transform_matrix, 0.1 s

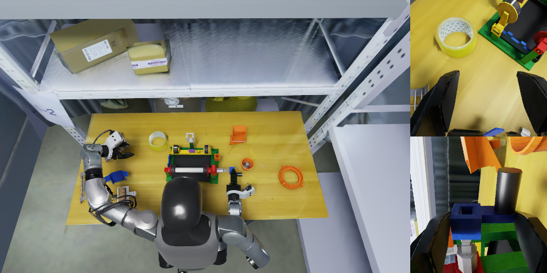R 250 -188 107, 98 -6 -20, -20 -9 -98, 55. L 328 275 198, 37 -64 -67, -82 -57 10, 55. Camera -82 -38 1116, 46 -2 -89, 0 -100 2
right matrix: -0.045 -0.201 0.979 0.250 -0.994 -0.088 -0.063 -0.188 0.099 -0.976 -0.195 0.107; gripper: 0.055
left matrix: 0.444 -0.818 0.366 0.328 -0.516 -0.568 -0.641 0.275 0.732 0.095 -0.674 0.198; gripper: 0.055

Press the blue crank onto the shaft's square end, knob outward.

right matrix: -0.045 -0.198 0.979 0.250 -0.994 -0.085 -0.063 -0.187 0.096 -0.977 -0.193 0.109; gripper: 0.015
left matrix: 0.444 -0.818 0.366 0.328 -0.517 -0.568 -0.641 0.275 0.732 0.095 -0.675 0.198; gripper: 0.054
